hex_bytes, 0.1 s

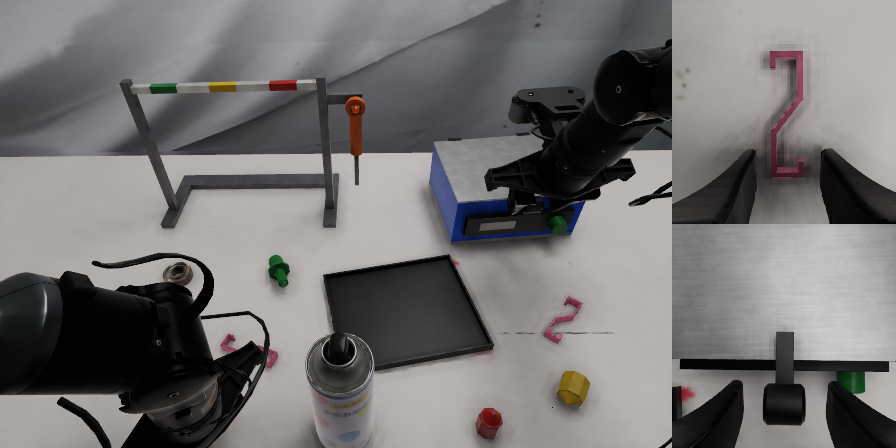R 238 382 444, -4 91 40, 100 1 6, 46. L -166 461 195, -20 97 16, 66 1 75, 37. Camera 480, -3 68 73, 100 5 0

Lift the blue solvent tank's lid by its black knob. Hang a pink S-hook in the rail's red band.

8088007E77FC7EC80B8BA800800800800800800A35
